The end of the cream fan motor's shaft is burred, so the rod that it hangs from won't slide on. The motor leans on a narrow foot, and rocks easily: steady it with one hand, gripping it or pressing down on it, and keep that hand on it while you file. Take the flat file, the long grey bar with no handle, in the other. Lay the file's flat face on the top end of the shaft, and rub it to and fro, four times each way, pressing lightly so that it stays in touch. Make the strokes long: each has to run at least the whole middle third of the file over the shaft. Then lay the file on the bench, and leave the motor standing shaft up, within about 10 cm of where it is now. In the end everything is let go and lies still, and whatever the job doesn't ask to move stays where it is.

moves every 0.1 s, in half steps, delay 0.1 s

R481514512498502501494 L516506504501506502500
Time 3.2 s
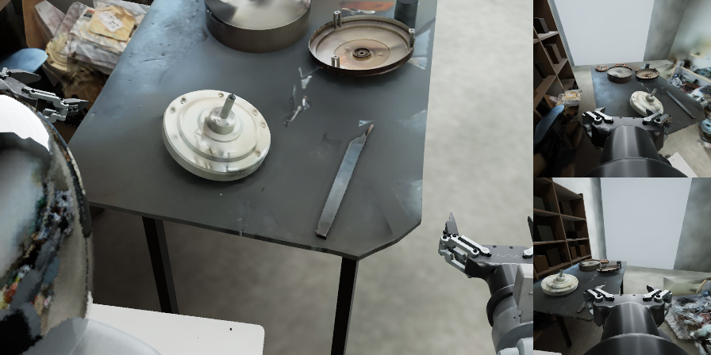C549 R575703412506528596600501494102e555712256 L427700468549556567581499442102e325653357

R462528521498506501494 L531514508503512503500
R442536529498506501486e508500512 L538522510502514508494
R439536532498506501489e519494515 L538526510502516508494
R436538531496504499493 L541522511502516508500
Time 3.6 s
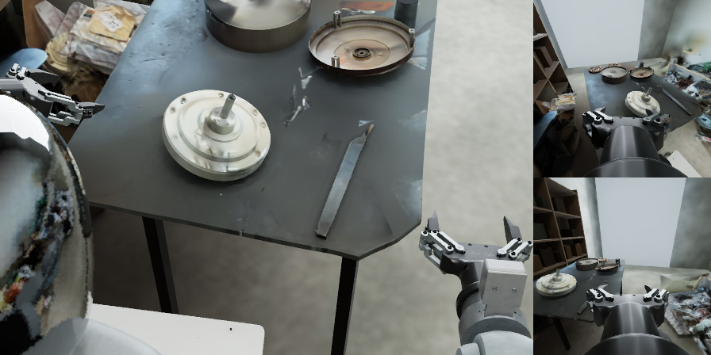C549 R568709417512530595599501487088e555713259 L436703469554556563574502433097e328642364

R454524522 L521518508501510504500
R456522521499504502490e514498521 L526512509503510503500
R455530526498508501490e517500528 L534518511504514505500
R434540532496504499493 L543518510502518508500
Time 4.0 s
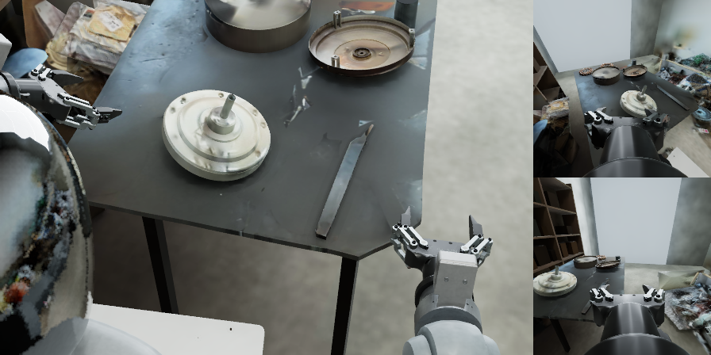C549 R559716422516532593598501483078e556715264 L443707470558557558568506427096e334632372

R457524523 L524512512502510506500
R459526522499504502490e505508530 L527510513503508503493
R458534527498508501490e502512541 L536516510503514503493
R438542531496504501493 L543518510504518505495
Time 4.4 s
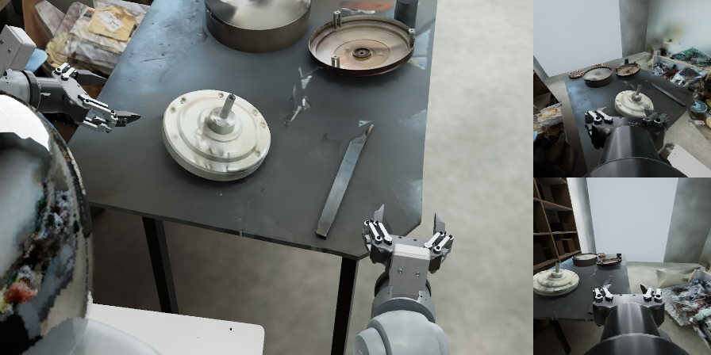C549 R550722427520533592598501478069e554719271 L450710472561558553560509421090e341626379

R459526522 L524512512504510505500
R461526522498504501489 L526512511504510505500
R458534527498508499489e489518549 L539516512504514505500
R438544531496506501493e487518556 L546518514504516505500
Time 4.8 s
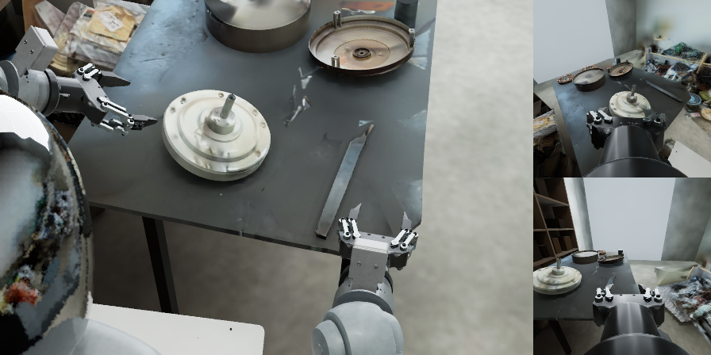C549 R541728432524534591597501474058e550724279 L457713473564560548552513415089e348623386

R462528521 L528510511503510503500
R461530524498504501491 L525514514503508503493
R460536528498508501491 L537520514501512504493
R443546533497506503493e470520555 L544524514502514506495
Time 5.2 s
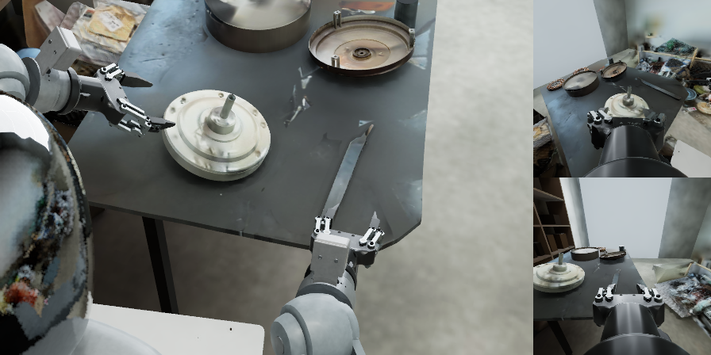C549 R532734437528535589595501470050e547727288 L464717475566561543544515411084e356622392

R468530520e499502538 L525510514503508503500
R480528518498502499494 L518514511502506501500
R485534521498504499495 L522518510
R481538520 L524520510501504502500
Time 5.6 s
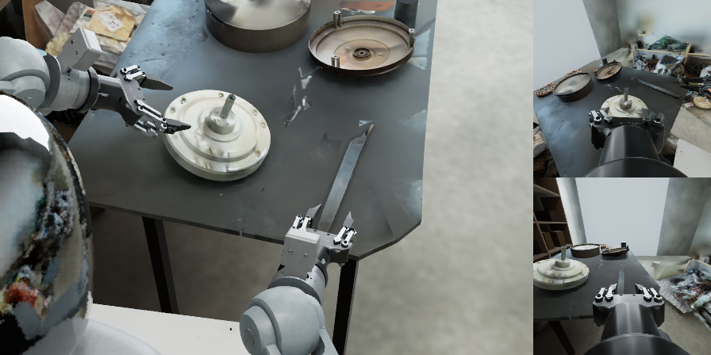C549 R527740442530537588594501467044e543729294 L470721477567562541539517409083e362623397

R486532517 L520512511502504501500
R489524514498502501500e500498521 L515510510
R493520510e505496517 L512510505501502502500
R499514511 L508508506
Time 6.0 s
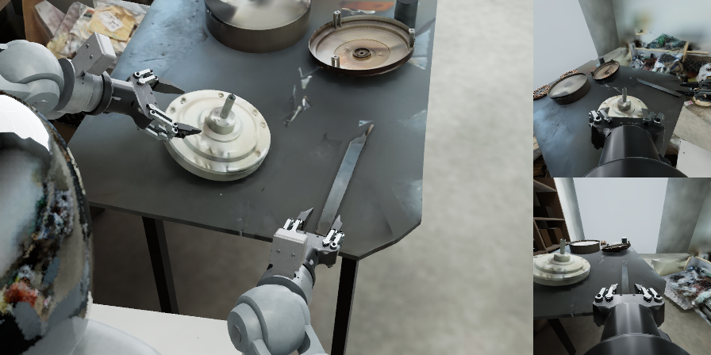C549 R525745445531538587594501466043e541730298 L473723478568562540537518409083e366624400

R502518508 L508506506
R500516506 L506510505
R498514507 L507508504
R500514506 L508508506
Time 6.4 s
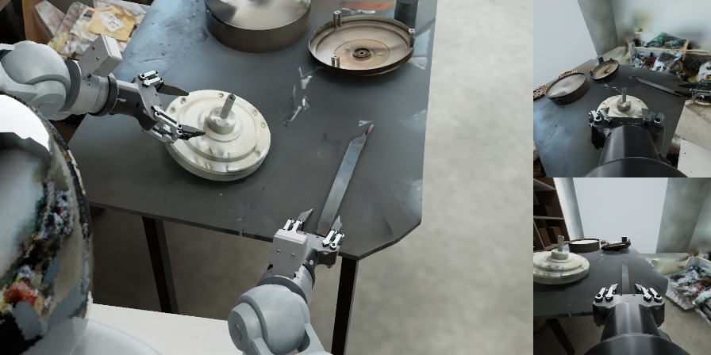C549 R525748446531538587594501466043e541730299 L474725479567562539536518409083e368624402

R499510504 L506504505
R498504501 L503500503
L501498504
hold
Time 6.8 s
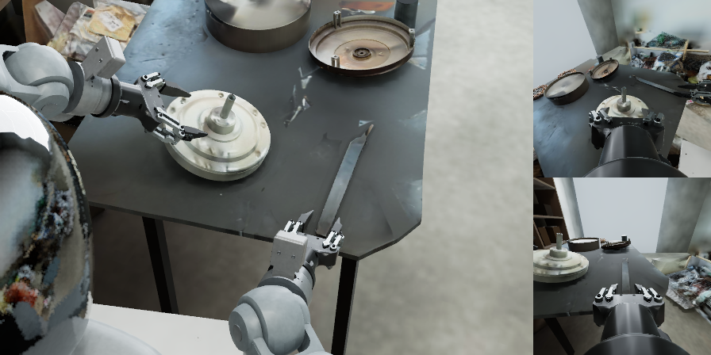C549 R526749446532538587594501466043e541730299 L475726480567562539536518409083e369625402

hold
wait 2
R499502502 L505502503
L508506506
R501504502 L507506504
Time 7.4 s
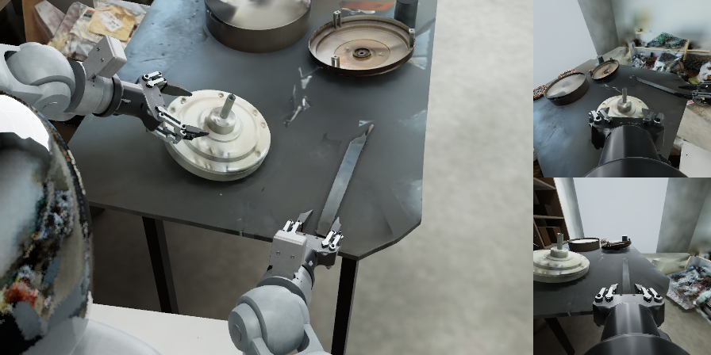C549 R525749447531538587594501466043e541730299 L476726480568562539536518409083e370625403

R502506501 L506506507
R502506501 L509508508
R502506501 L508506506
R502504501 L508506506500500500494
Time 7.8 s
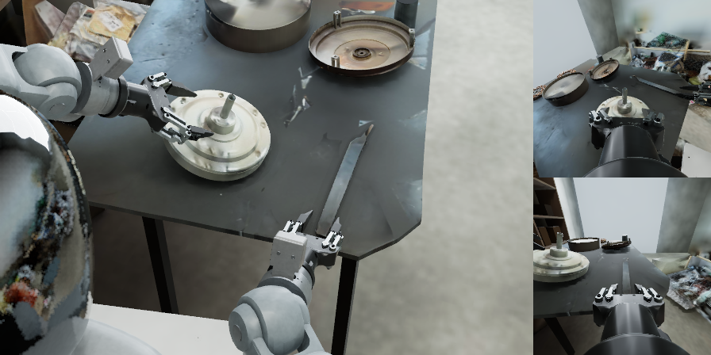C549 R525750447531538587594501466043e541730299 L477728481568562539536518409083e372626404

R501506502 L509506508500500500494
R501504502 L506506505
R501506502 L507506504
R503506503 L510508505
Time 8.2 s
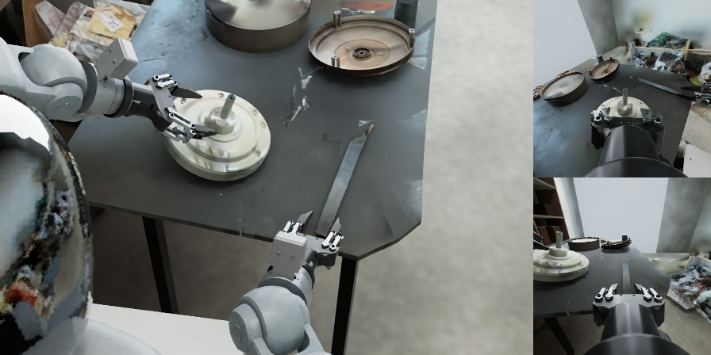C549 R526751447531538587594501466043e541730300 L479729482568562540536518409077e374627405

R502506501 L508508506
R502504501 L506506507
R501504502 L508508506
R501506502 L507506504
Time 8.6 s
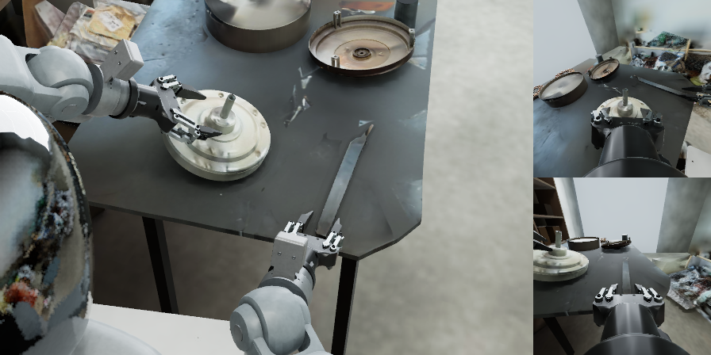C549 R526751448531538587594501466043e541730300 L481731484568562539536518409077e376628407

R501506502 L508506506502500499493
R502506501 L510506507502500499493
R502504501 L507508504500502500495
R502504501 L508506506
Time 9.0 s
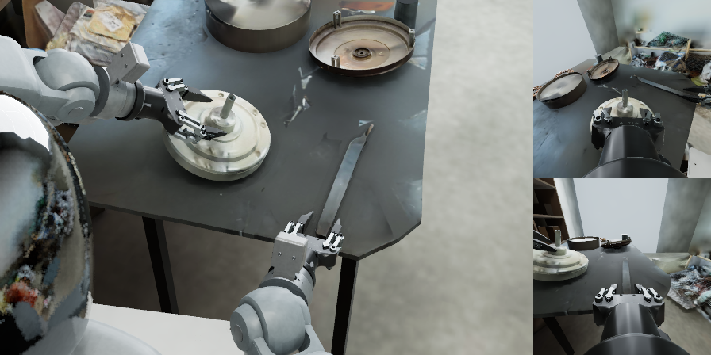C549 R526752448531538587594501466043e541730300 L483732485568562540536519409071e378629408

R503506503 L508508506
R502506501 L509508504
R501506502 L507506504500500500495
R501506502 L507508504500500500495
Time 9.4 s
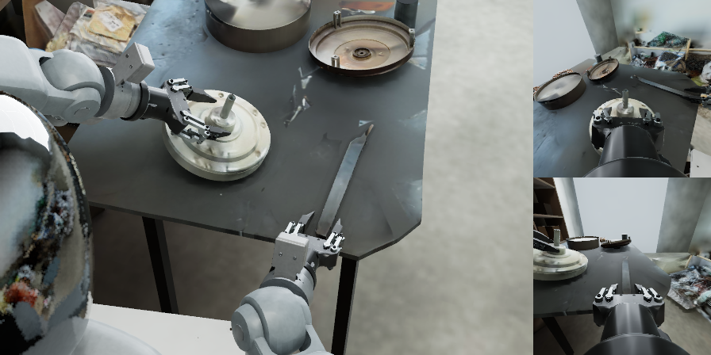C549 R526753448531538587594501466043e541730300 L484734486568562540536519409069e380631409

R501504502 L507506504
R502506501 L503504503
R502510499
R502514499
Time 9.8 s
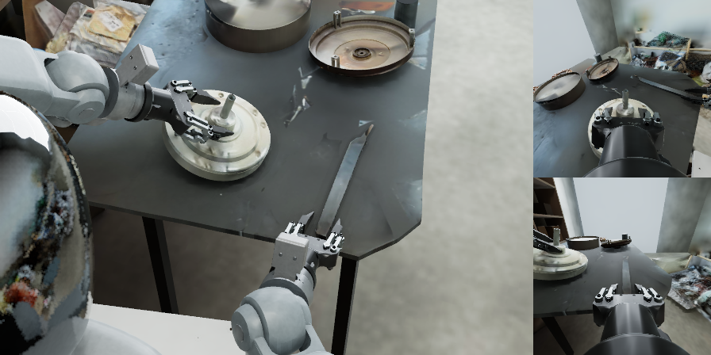C549 R526753449531538587594501466043e541730300 L485735486568562540536519409066e381631409

R500516500
R499518498
R499518498
R501520498
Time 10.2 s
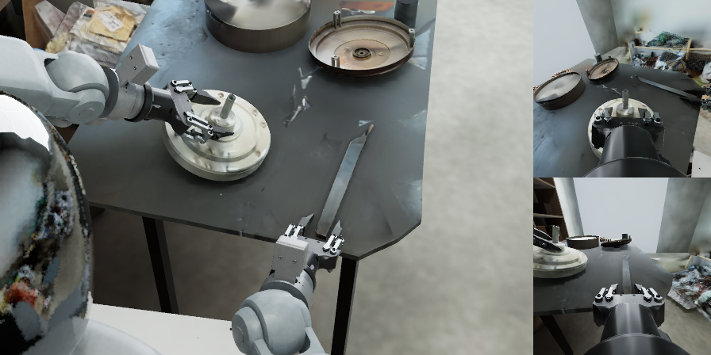C549 R526755449531537587594501466043e540730300 L485735486568562540536519409066e381631409

R501524496
R500528494
R500500500500500500500
hold
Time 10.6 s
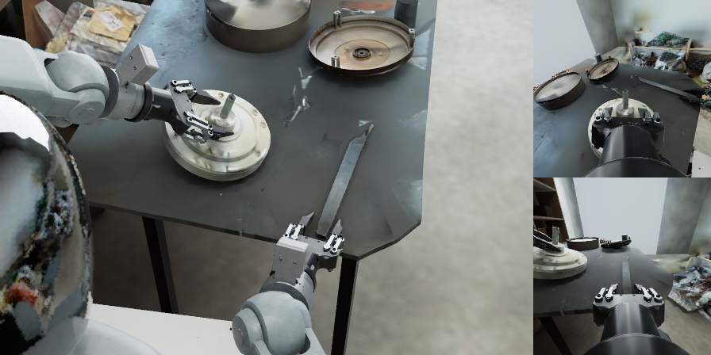C549 R526755450532536588594501466043e540730300 L485735486568562540536519409066e381631409

hold
hold
R502504499500500500460 L500500500500500500460
R502504499500500500460 L500500500500500500460
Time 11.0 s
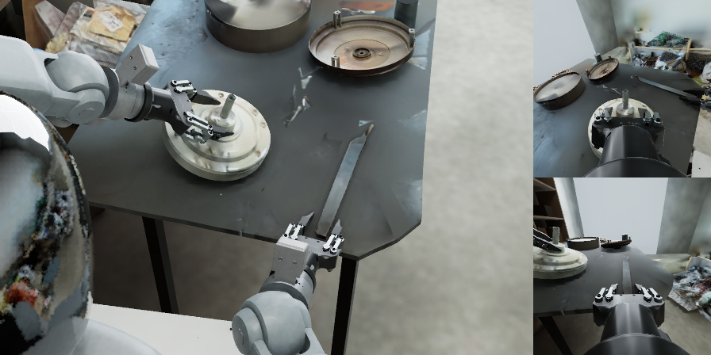C549 R526755449531536588594501466031e540730300 L485735486568562540536519409055e381631409

R500502500500500500469 L500500500500500500460
R500502500500500500479 L499500498500500500460
R500502500500500500479 L499500498500500500460
R500502500500500500479 L499500498500500500460
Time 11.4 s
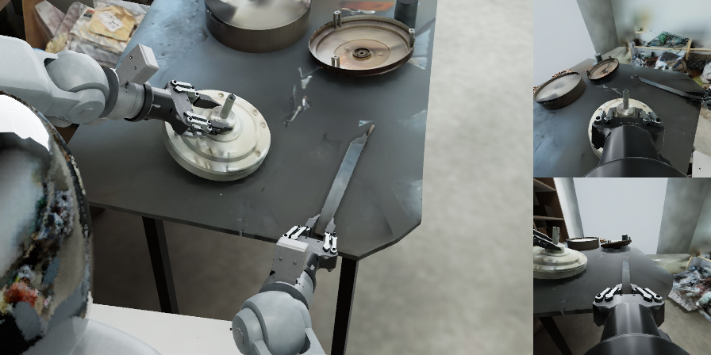C549 R526755449531536588594501466022e540730300 L485734486568562540536519409047e381631409

L500500500
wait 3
R500488500504500499490
R500476500508500498490
R496442501516494497490
R493410504522486498490
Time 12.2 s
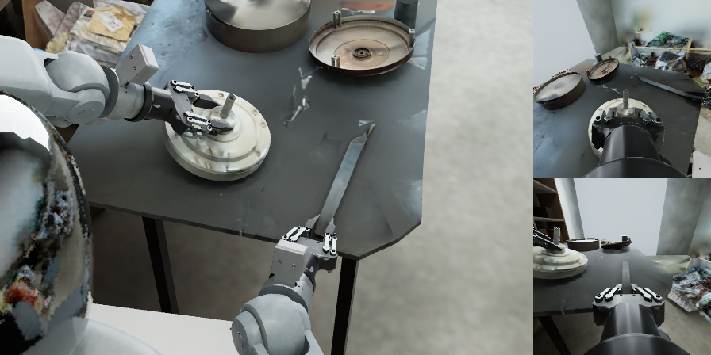C549 R526752449530532590595502468022e543729299 L485734486568562540536519409047e381631409

R489404505521476500490
R485410504518470505490
R487418506516468506490
R487422506514468506490
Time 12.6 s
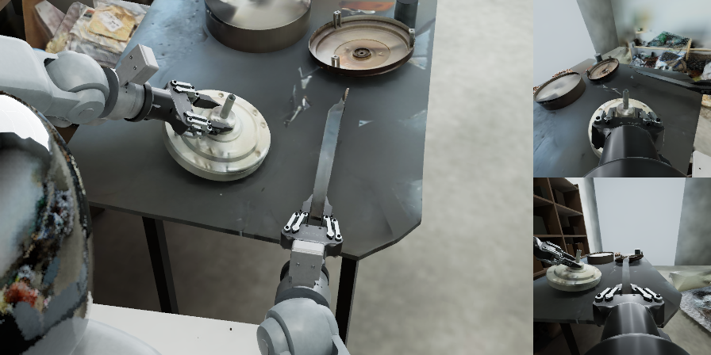C549 R521738449509522597599508489022e553723294 L485734486568562540536519409047e381631409

R487434506510468507490
R487434506510466507490
R489438505510466507490e534470496
R492442509510468507490e528474502
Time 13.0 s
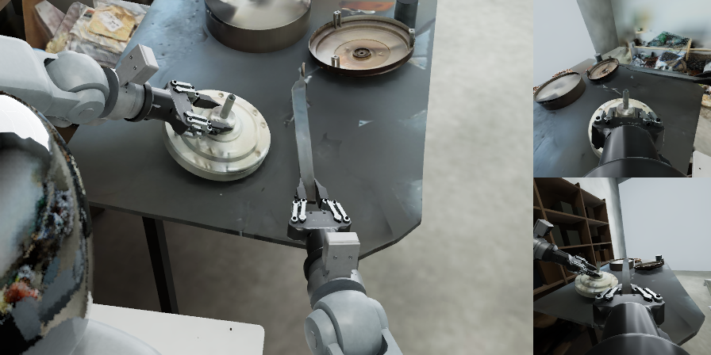C549 R516728449482517597598514516022e562716292 L485734486568562540536519409047e381631409

R492448509509468508490
R492450507506468507490
R490454509506468505490
R484458509504466505490
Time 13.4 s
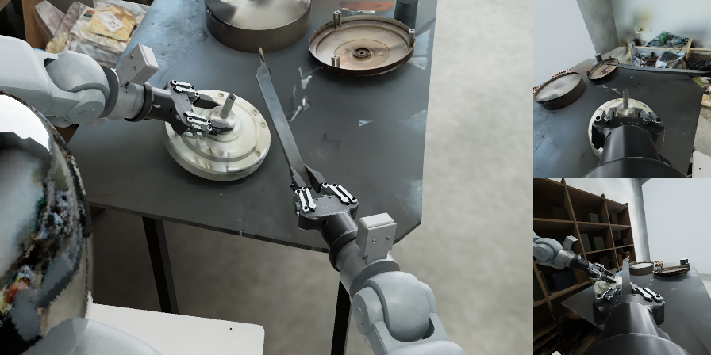C549 R511721449456513589589519541022e567711295 L485734486568562540536519409047e381631409

R490476509501478502490
R496492509498492499490
R488500503498494499490
R484494503498492499490
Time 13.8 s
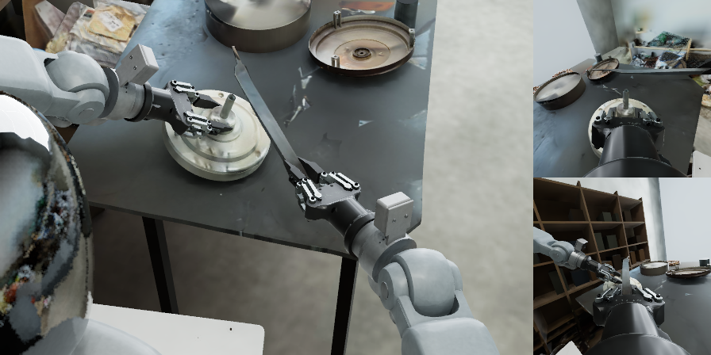C549 R509720450447515583584521550022e569708299 L485734486568562540536519409047e381631409

R488492503499494498490
R495486506
R497488503
R497486503
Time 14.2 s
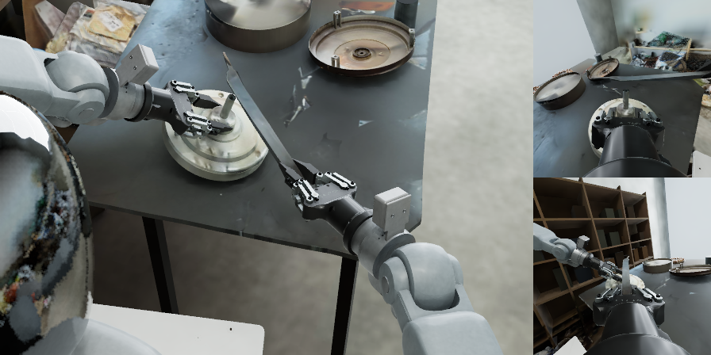C549 R508721450445517582583521552022e570708301 L485734486568562540536519409047e381631409

R497486503
R497486503
R497486503
R497488503
R498492501
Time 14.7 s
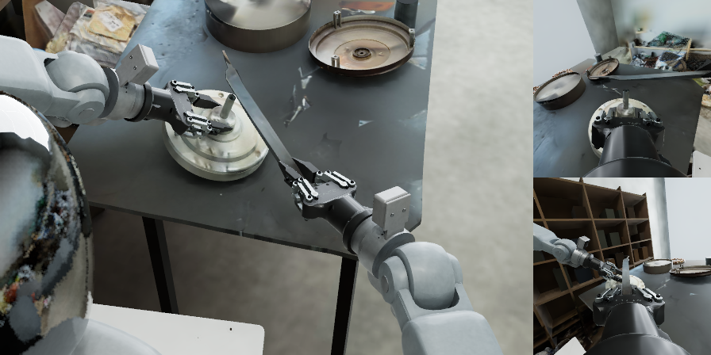C549 R508720450445516582583520552022e570708301 L485734486568562540536519409047e381631409

R500494500
hold
hold
hold
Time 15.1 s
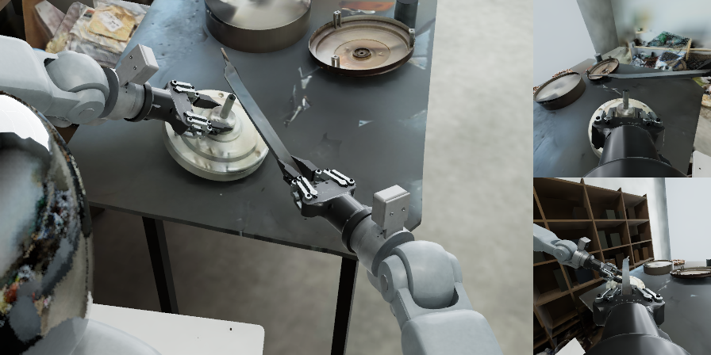C549 R508719451445515582583520552022e570708301 L485734486568562540536519409047e381631409

hold
R500508500496500499490
R499516498493500496490
R499518498492498494490
R495520497492498494490
R496518499493498496490
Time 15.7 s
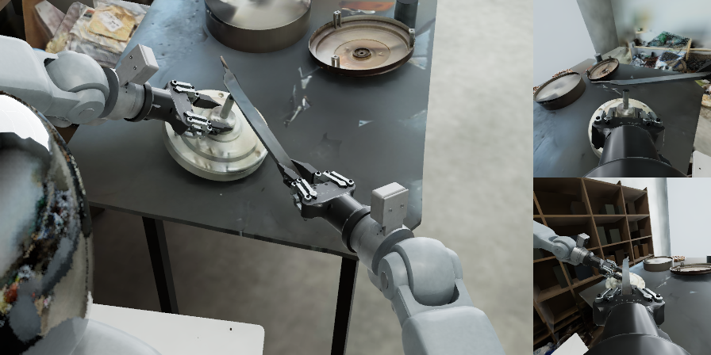C549 R508722450445521581583520552022e570707302 L485734486568562540536519409047e381631409

R496516499493498496490
R498512501495498497490
R500510500495500497490
R489508518493500498490
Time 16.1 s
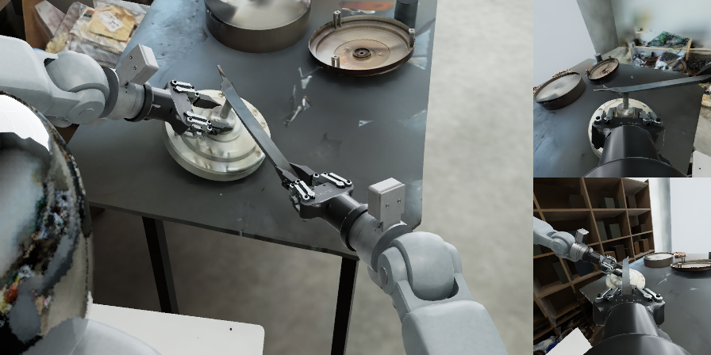C549 R507724450444525579583520552022e570707305 L485734486568562540536519409047e381631409

R477504536495498497490
R468500553495498497490
R467498560495500497490
R467496560
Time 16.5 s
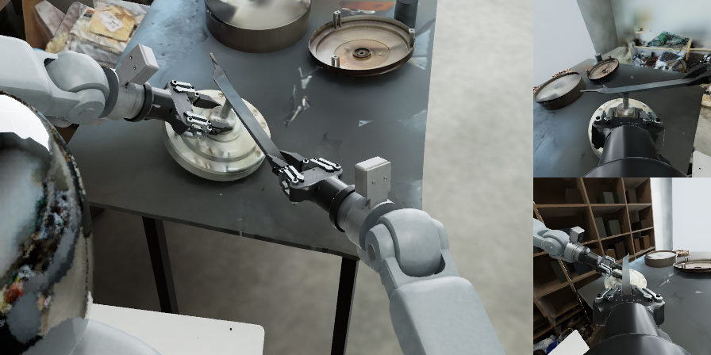C549 R501723460444528578583520552022e567707314 L485734486568562540536519409047e381631409

R467498560495498497490
R468498561495498497490
R471496556
R474502547495500497490
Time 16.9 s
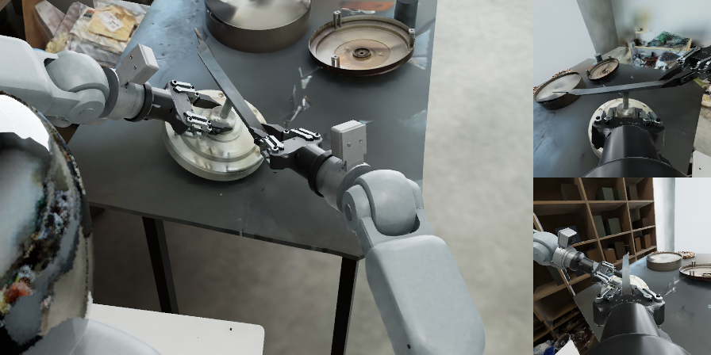C549 R494721472443530577582520553022e562707327 L485734486568562540536519409047e381631409

R477502544495500497490e488476553
R485500527e502474535
R496506509497500497490
R514510483494500495490
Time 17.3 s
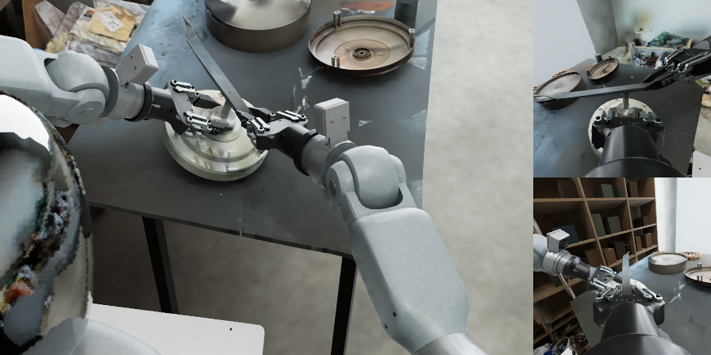C549 R491720477444532576583520553022e561704332 L485734486568562540536519409047e381631409

R523510464
R532514447
R532516437496498499490e544486443
R531516441e542478450
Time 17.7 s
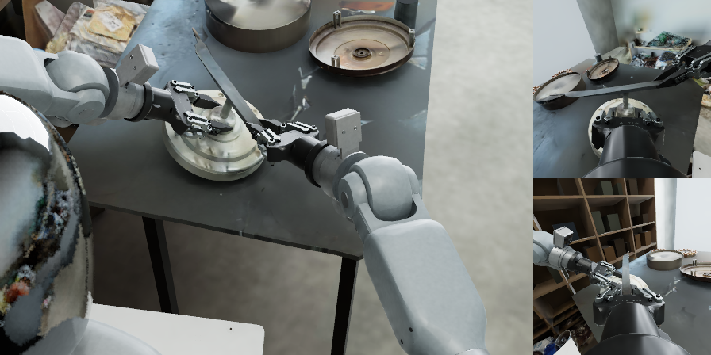C549 R497721468444534575583521552022e566702325 L485734486568562540536519409047e381631409

R529516444497498497490
R528518438
R528518440495500497490
R526518447
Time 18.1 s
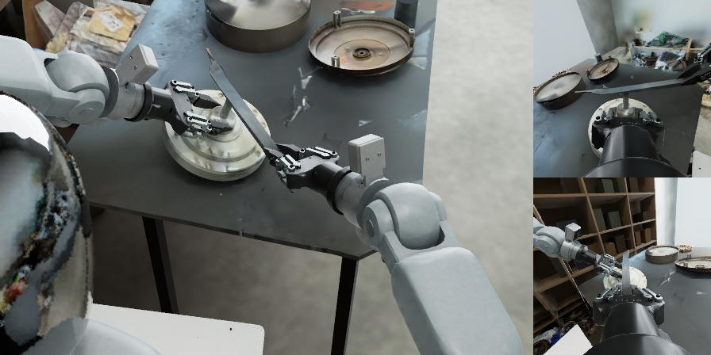C549 R504724456444536574583520552022e573699315 L485734486568562540536519409047e381631409

R523514452497498497490
R503508489495498497490e512482499
R483502528e499486538
R467496551495498497490
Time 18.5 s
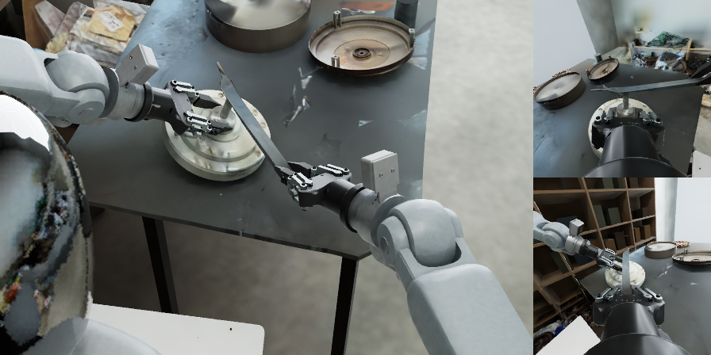C549 R505724454444539573583520553022e575697313 L485734486568562540536519409047e381631409

R467496560
R470494561
R471496558497500497490
R470498561495500497490e479478571
